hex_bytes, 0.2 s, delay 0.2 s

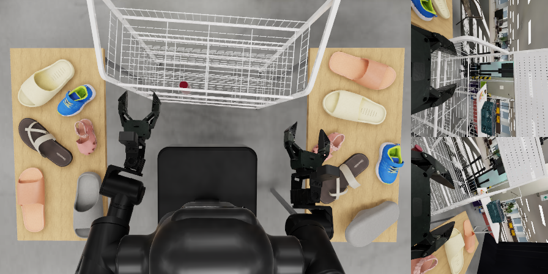R 334 956 -6, 16 36 92, 93 25 -27, 95. L -228 987 101, 3 26 97, 100 1 -3, 86. Camera 1109, -1 100 -6, 100 1 0

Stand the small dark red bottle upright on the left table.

7C09157CD6947318CD0006C28928537D474A812248
